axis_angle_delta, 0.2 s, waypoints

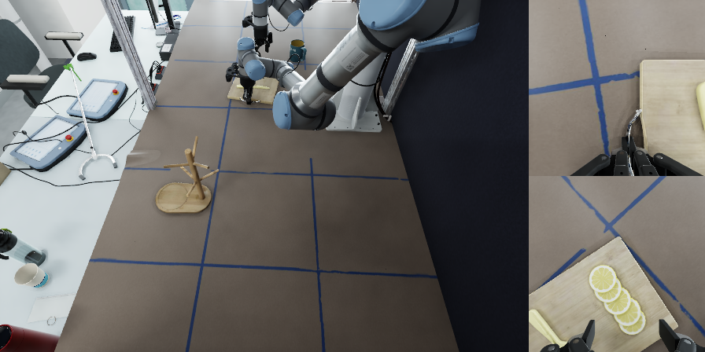R 449 -311 104, -1 0 -100, -68 -73 0, 88. L 501 -39 16, 0 1 -100, -16 -99 -1, 6. Camera 379 1117 999, 2 -58 -82, -100 -4 0

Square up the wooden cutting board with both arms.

right position: 1.3 1.0 -1.6; rotation: 0.00 0.00 -1.00 2.5
left position: 0.1 0.1 0.5; rotation: -0.93 0.25 -0.27 0.1; gripper: 0.0
